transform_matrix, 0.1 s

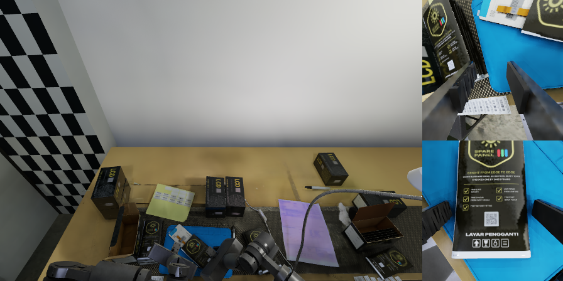R 365 1 20, 32 40 -86, 78 -62 0, 96. L 359 161 74, 41 27 -87, -28 -87 -41, 34. Base. Camera 59 0 953, 75 -1 -66, 0 -100 1
right matrix: 0.535 0.782 0.319 0.365 0.671 -0.623 0.401 0.001 0.513 -0.001 -0.859 0.020; gripper: 0.096
left matrix: 0.866 -0.284 0.411 0.359 -0.415 -0.868 0.274 0.161 0.279 -0.408 -0.869 0.074; gripper: 0.034
base: 0.000 0.000 0.000

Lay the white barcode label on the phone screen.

right matrix: 0.535 0.782 0.320 0.365 0.671 -0.623 0.402 0.001 0.514 -0.001 -0.858 0.020
left matrix: 0.703 -0.486 0.518 0.333 -0.667 -0.704 0.244 0.167 0.246 -0.517 -0.820 0.077; gripper: 0.033
